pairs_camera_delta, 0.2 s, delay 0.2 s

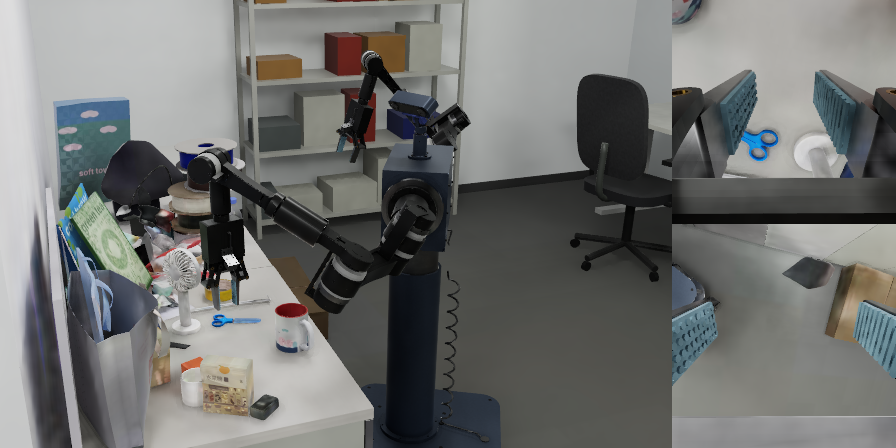R 34 -240 2721, -29 88 37, -49 -47 74, 84. L -262 184 1805, 0 94 34, -83 19 -52, 40. Base. Head 50 37. Camera 911, 0 -94 -34

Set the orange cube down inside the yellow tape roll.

R: position x=+0 y=+0 z=+0 rotation rx=+0.1 ry=+0.0 rz=+0.0 | L: position x=-13 y=+39 z=-103 rotation rx=+0.0 ry=-5.5 rz=-2.3 grip=+26 | base forward=+0 left=+0 turn_left=+0.0 | head pan=-0.1 tilt=+0.0
